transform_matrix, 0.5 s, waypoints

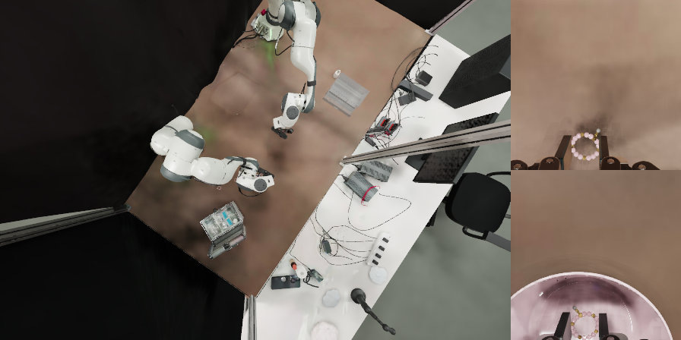R 548 -479 18, 0 0 -100, 100 9 0, 25. L 474 -56 20, 0 0 -100, -100 5 0, 26. Camera 500 -452 1294, -2 3 -100, 82 57 0
right matrix: -0.089 0.996 -0.003 0.548 0.996 0.089 -0.002 -0.479 -0.001 -0.003 -1.000 0.018; gripper: 0.025
left matrix: -0.046 -0.999 0.003 0.474 -0.999 0.046 0.002 -0.056 -0.002 -0.003 -1.000 0.020; gripper: 0.026

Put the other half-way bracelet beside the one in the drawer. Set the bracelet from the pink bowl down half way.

right matrix: -0.093 0.996 -0.003 0.548 0.996 0.093 0.001 -0.479 0.002 -0.003 -1.000 0.046; gripper: 0.000
left matrix: -0.037 -0.999 0.001 0.474 -0.999 0.037 0.005 -0.055 -0.005 0.000 -1.000 0.060; gripper: 0.001
